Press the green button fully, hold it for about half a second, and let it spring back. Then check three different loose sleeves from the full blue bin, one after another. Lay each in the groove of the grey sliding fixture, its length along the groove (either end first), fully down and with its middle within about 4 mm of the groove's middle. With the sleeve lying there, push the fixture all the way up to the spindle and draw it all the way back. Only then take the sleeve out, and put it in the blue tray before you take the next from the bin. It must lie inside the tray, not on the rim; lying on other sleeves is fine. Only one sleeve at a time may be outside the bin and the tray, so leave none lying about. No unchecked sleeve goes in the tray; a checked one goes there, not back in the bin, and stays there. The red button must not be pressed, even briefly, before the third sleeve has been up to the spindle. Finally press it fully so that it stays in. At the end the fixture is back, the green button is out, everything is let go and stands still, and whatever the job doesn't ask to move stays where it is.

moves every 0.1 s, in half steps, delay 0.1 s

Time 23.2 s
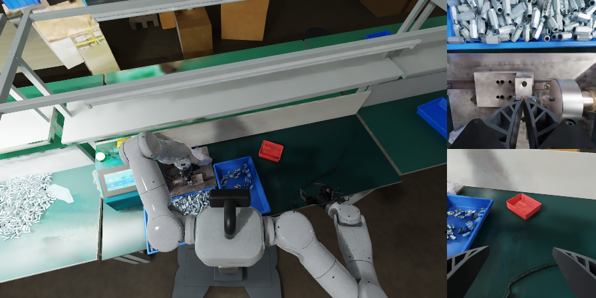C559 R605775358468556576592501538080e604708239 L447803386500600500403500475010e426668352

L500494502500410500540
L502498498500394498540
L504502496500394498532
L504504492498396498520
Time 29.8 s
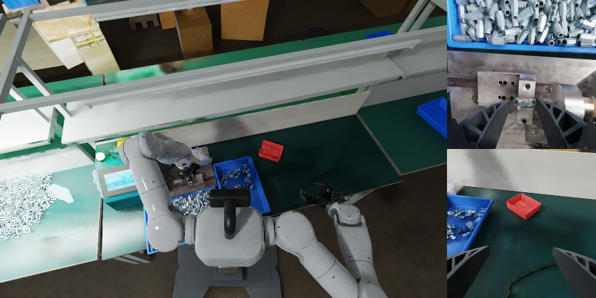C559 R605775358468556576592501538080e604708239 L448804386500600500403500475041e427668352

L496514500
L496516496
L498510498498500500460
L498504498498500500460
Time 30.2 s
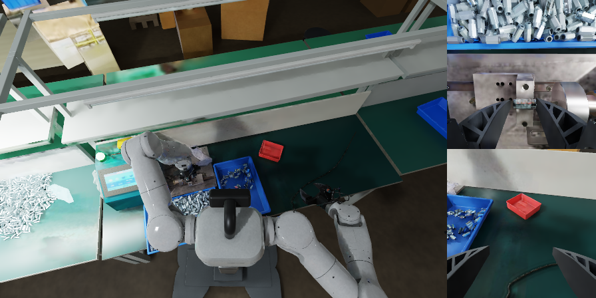C559 R605775358468556576592501538080e604708239 L447806386500600500403500475027e428669353

L498500498500500500474
L498500498500500500475
L498500498500502500475
L498500500500502500475
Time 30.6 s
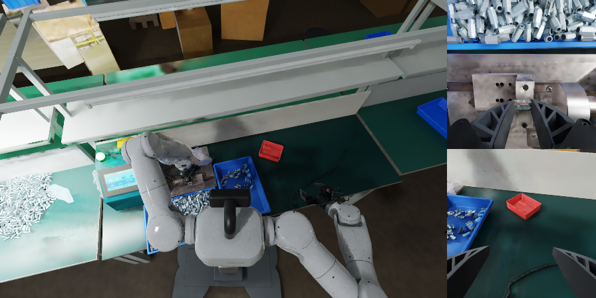C559 R605775358468556576592501538080e604708239 L447806386500600500403500475027e428669353

L498488500
L498476500
L498480500
L498478502
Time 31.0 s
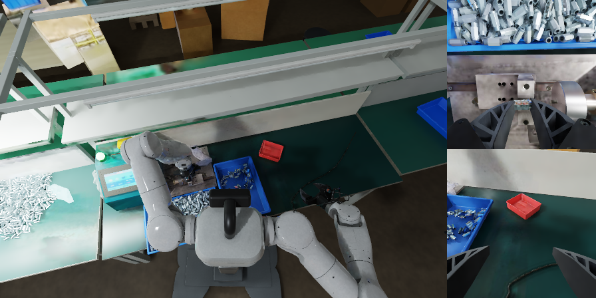C559 R605775358468556576592501538080e604708239 L448804386500600500403500476027e428667352

L498474500
L500468504
L500470502
L500482502
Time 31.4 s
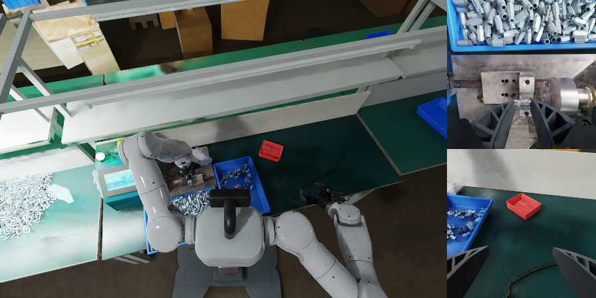C559 R605775358468556576592501538080e604708239 L448799386500600500403500476027e428665351

L498492502
hold
hold
hold
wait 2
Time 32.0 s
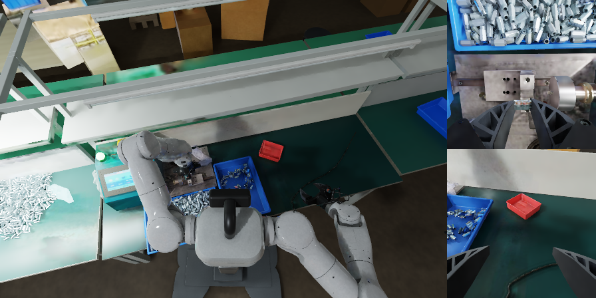C559 R605775358468556576592501538080e604708239 L448798386500600500403500476027e429664350

L513504511500504502490e516506509
L560518539502516508490e556526533
L637538562503532510490e607554558
L720558547502542504490e643582562
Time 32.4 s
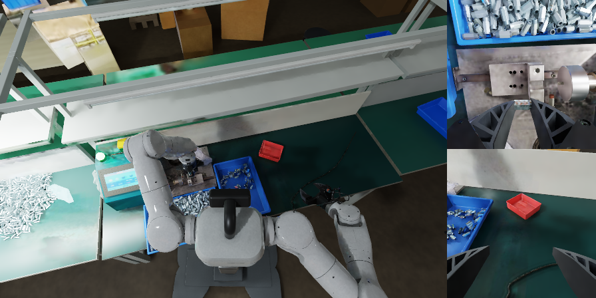C559 R605775358468556576592501538080e604708239 L459800394495600503401495485026e438669355

L768570501496542496490e652600547
L761566459493536490490e635596526
L685546448493524490490e590568509
L582522467494510496490e540534502
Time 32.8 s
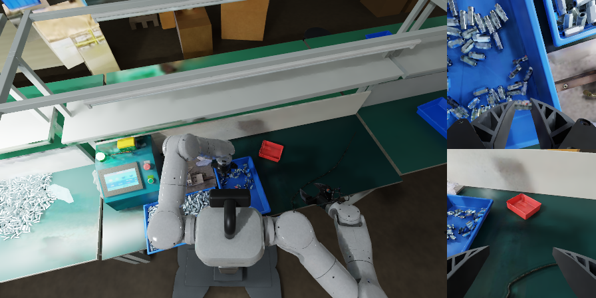C559 R605775358468556576592501538080e604708239 L505811392500600501400500509026e460682362

L519508489
L504502498
L504502498
L504502498
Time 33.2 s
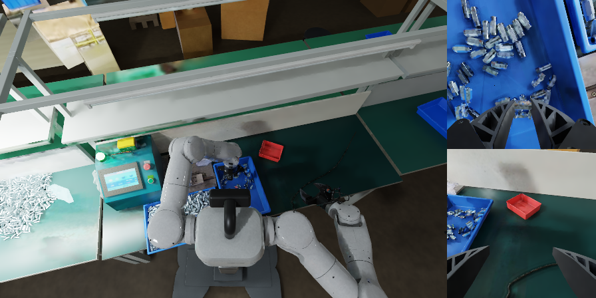C559 R605775358468556576592501538080e604708239 L507811391500600500400500509026e464685362

L504502496
L504502496
L502502496
L502502496
L504502496
L504502496
L504502496
L502502496
L502502496
L504514496
L504526496
L504532496
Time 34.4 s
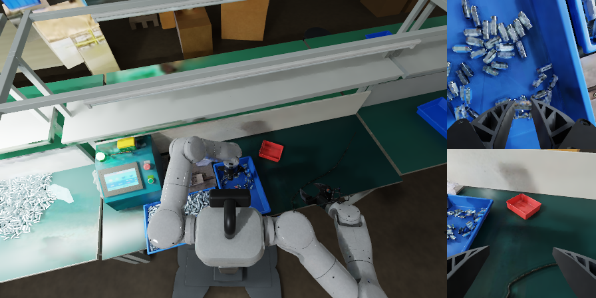C559 R605775358468556576592501538080e604708239 L508813391500600500400500509026e465687362

L500534498e522518497
L500524498e524508497
L498522498
L500526500
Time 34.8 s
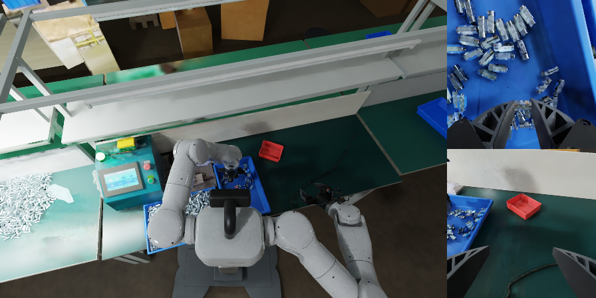C559 R605775358468556576592501538080e604708239 L508818391500600500400500509026e468690362

L500532498
L502534496
L502524498
L500518498
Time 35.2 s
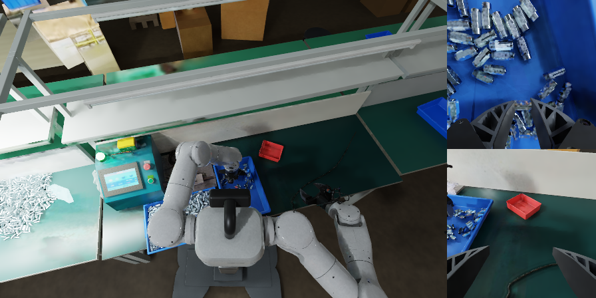C559 R605775358468556576592501538080e604708239 L508823390500600500400500509026e469694362

L500516500e516506497
L500512498500500500514e516502495
L498506498500502500510
L500490500500500500508
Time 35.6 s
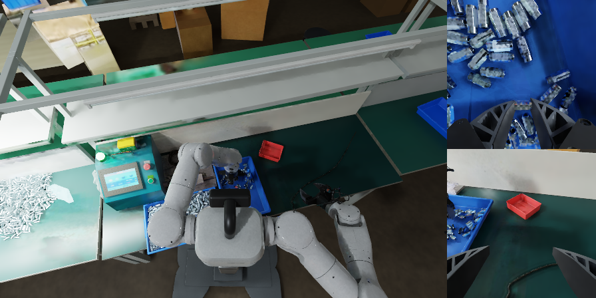C559 R605775358468556576592501538080e604708239 L508825390500600500400500509035e471694361

L498478502
L500470502
L502468502
L502466502
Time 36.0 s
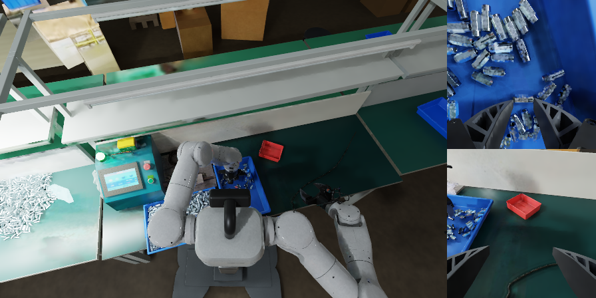C559 R605775358468556576592501538080e604708239 L508821390500600499400500509035e470691361

L502466504
L502476504
L502478502
L500474500
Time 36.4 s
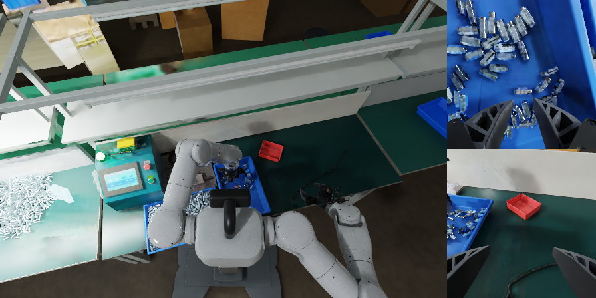C559 R605775358468556576592501538080e604708239 L508816390500600499400500509035e470686361

L502468502
L502466504
L502466502
L502466502
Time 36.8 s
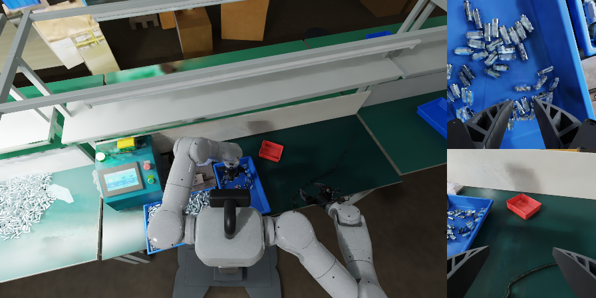C559 R605775358468556576592501538080e604708239 L508810390500600499400500509035e469682360

L502478502
L502490502
hold
hold
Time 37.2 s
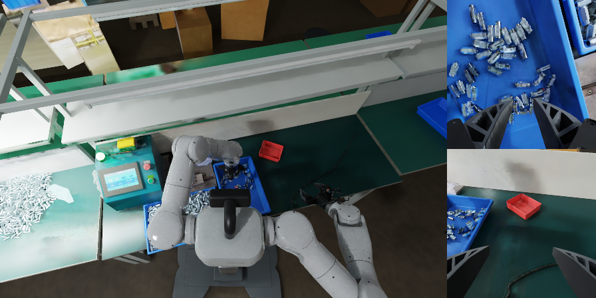C559 R605775358468556576592501538080e604708239 L508807390500600500400500509035e468680360

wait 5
L496500500502502500500e498498500
L480504499504508502500e496494500
L462506498506516506500e490490499
L440510495507522510500e486486499
L431510486507530510500e480482499
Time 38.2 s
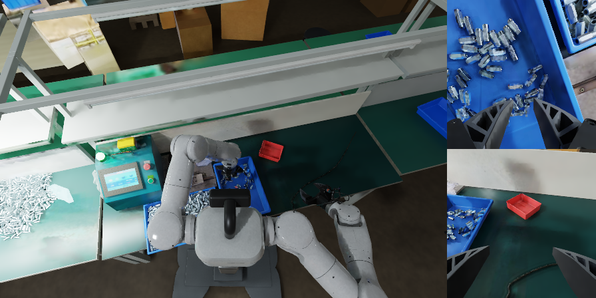C559 R605775358468556576592501538080e604708239 L502809390497600504402496520035e466678359

L423510478505536510500e476478497
L424508468504538508500e474476497
L426506458502540506500e472474494
L433504444498542504500e472474494
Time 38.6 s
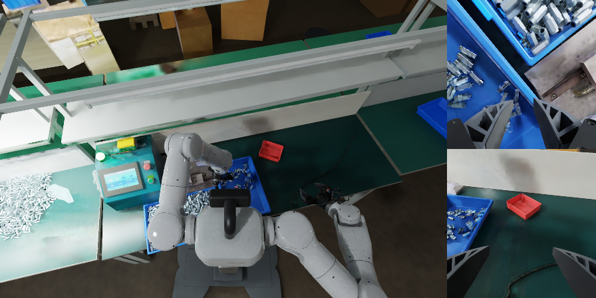C559 R605775358468556576592501538080e604708239 L488810383493599509412490546035e461673359

L440502434496544502500e472474492
L448500425492542498500e472474492
L457496419490538495500e474476493
L464494424488534495500e478480493
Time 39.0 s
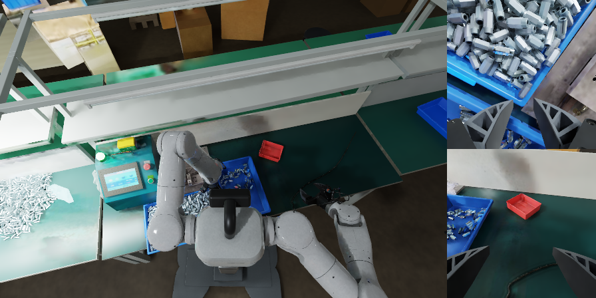C559 R605775358468556576592501538080e604708239 L478811369497600506430493571035e456669357

L474494432488528495500e482484493
L481494449492520498500e486488495
L488496467496512498500e490494497
L495498486e496498498
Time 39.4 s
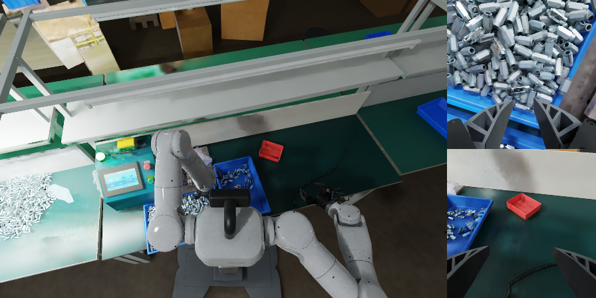C559 R605775358468556576592501538080e604708239 L475809358500600501442500582035e454666356

L496500496
hold
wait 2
L496512500494500498500
L494524500490500495500
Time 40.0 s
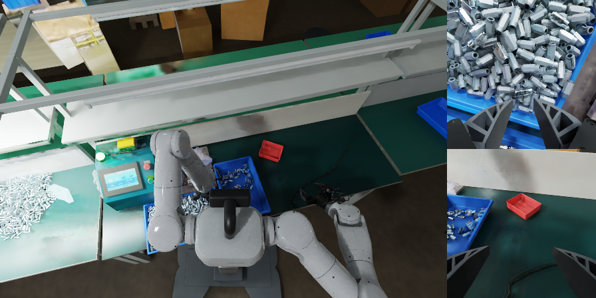C559 R605775358468556576592501538080e604708239 L475810357501600499443502582035e453667357

L494532500490498495500
L496532496490498493500
L498524496494500496500
L496516498
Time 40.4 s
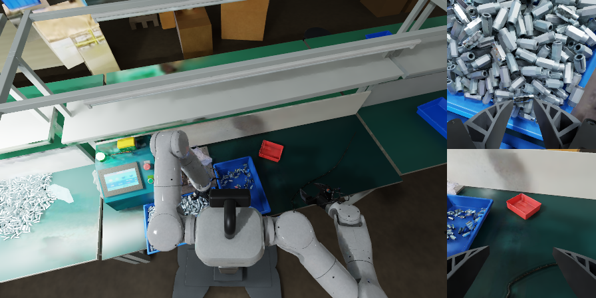C559 R605775358468556576592501538080e604708239 L474815357505600494442508581035e451671359

L500512498
L500512498
L500510498
L498508498
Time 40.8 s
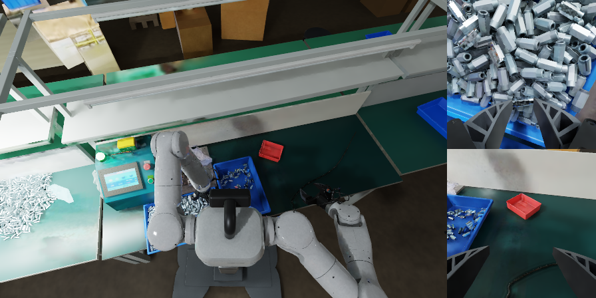C559 R605775358468556576592501538080e604708239 L474817357505600493442509581035e451673359

L498508500
L498508498
L498506498500500500466
L498504498498500500466
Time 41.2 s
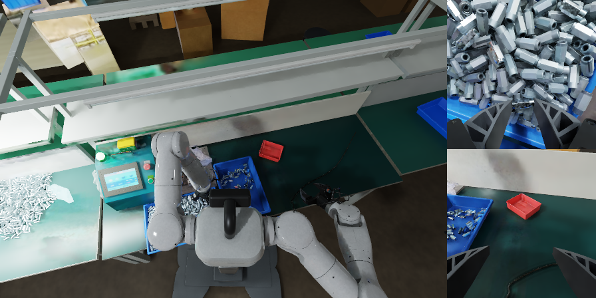C559 R605775358468556576592501538080e604708239 L474818357505600493442509581027e451674360

L498502500498500502474
L500502500500500502474
L500502498500500500474
L500492498
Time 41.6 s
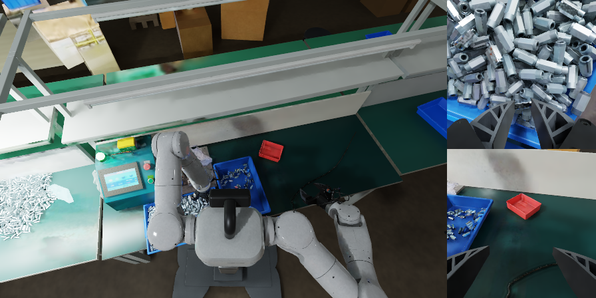C559 R605775358468556576592501538080e604708239 L474818357505600493442508581027e451674359

L500482498
L498474502502500502490
L498470506
L500472506504500502490
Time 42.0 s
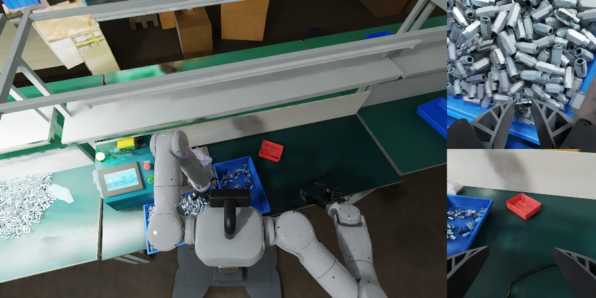C559 R605775358468556576592501538080e604708239 L473814357504600493442508581027e451670358

L500472508
L498470506504500502490
L500470508
L502482504
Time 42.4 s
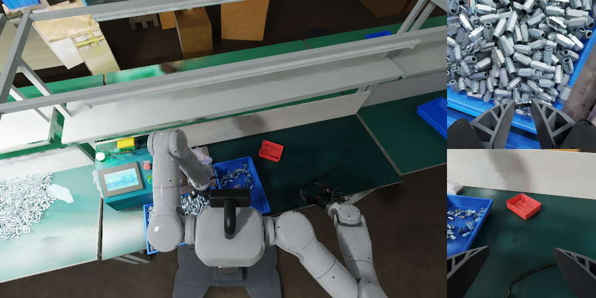C559 R605775358468556576592501538080e604708239 L472808358502600496442505582027e451666356

L502494502
hold
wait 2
L502498508502496500490e496500500
L496496528506482500490e484500499
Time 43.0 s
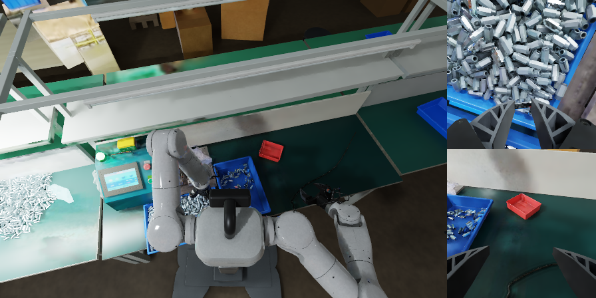C559 R605775358468556576592501538080e604708239 L472807359502600496441504581027e449664355

L487490555510464501490e466500498
L474486577514448501490e448500495
L461480586514436501490e436502492
L449476583510428501490e431504488
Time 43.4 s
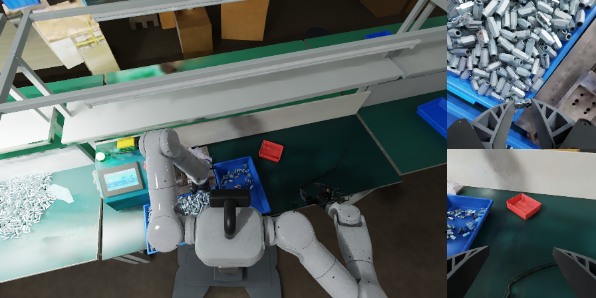C559 R605775358468556576592501538080e604708239 L467805371501600505417498556027e441664354

L440474577506424500490e427506484
L434476562502424498490e425510482
L437478545498428498490e427512478
L444480529494436496490e435512478
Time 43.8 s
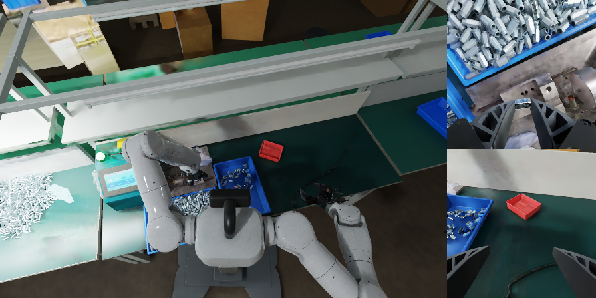C559 R605775358468556576592501538080e604708239 L454800383497600505400496505027e427666351

L457484518492446494490e447510479
L467488510494458494490e459508484
L482492507496476496490e475506489
L494496504498490498490e490502495
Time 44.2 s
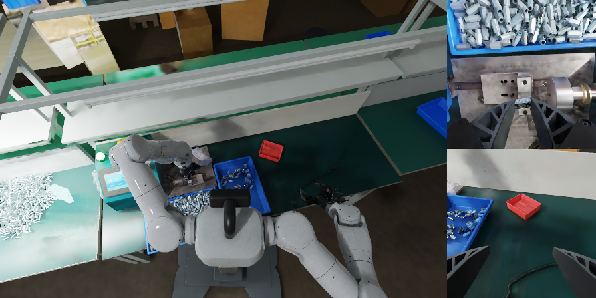C559 R605775358468556576592501538080e604708239 L447798385500600500403500476027e419668348

L500498504
hold
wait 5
L502512500
L502524500
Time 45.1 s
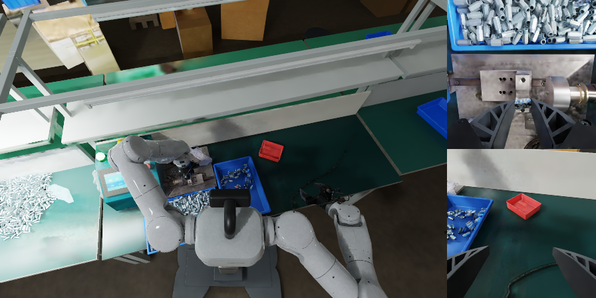C559 R605775358468556576592501538080e604708239 L447798386500600500403500474027e418668348

L500530498
L500528498
L500522498
L500518498
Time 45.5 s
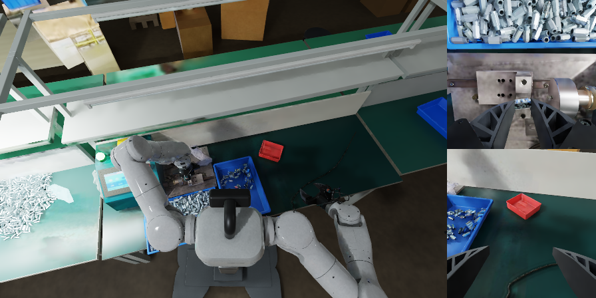C559 R605775358468556576592501538080e604708239 L447803386500600500403500474027e419671350

L500514498
L500512498
L500510498500502500514
L500506500500502500509
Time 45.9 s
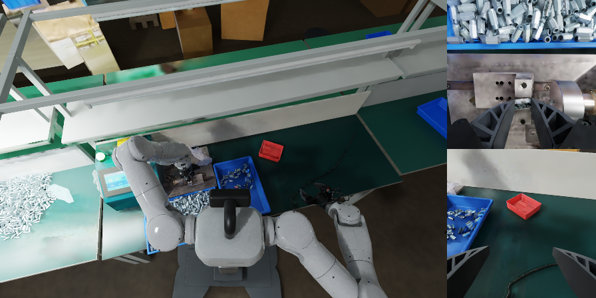C559 R605775358468556576592501538080e604708239 L447805386500600500403500475028e419672350

L500492498500500500507
L502480498
L500482500500500500474
L498490502502500500474
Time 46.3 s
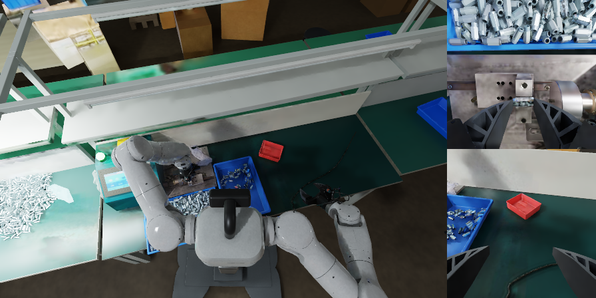C559 R605775358468556576592501538080e604708239 L447803386500600500403500475025e419672350

L498498498500500502484
hold
L498504500
L498508500
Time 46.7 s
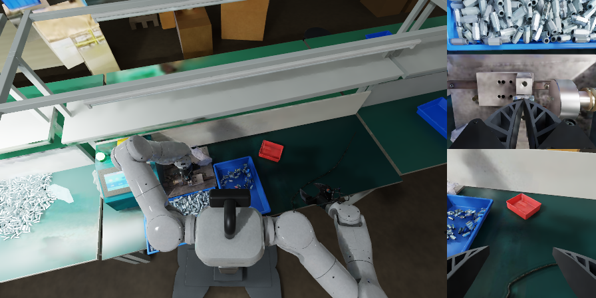C559 R605775358468556576592501538080e604708239 L447802386500600500403500475009e419671350

L500510498
L500510496
L500510498
L500508500
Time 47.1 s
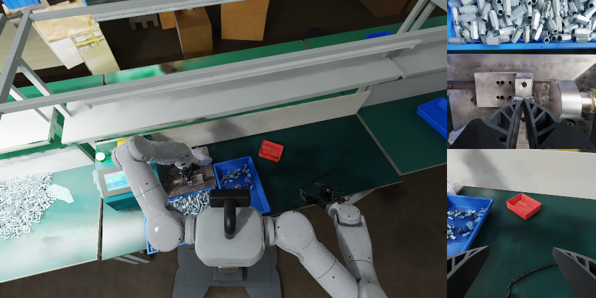C559 R605775358468556576592501538080e604708239 L447804386500600500403500474009e419672350

L500508500
L500510498
L500508498
L500508498
L500498498
L500490498
L500490500500456500540
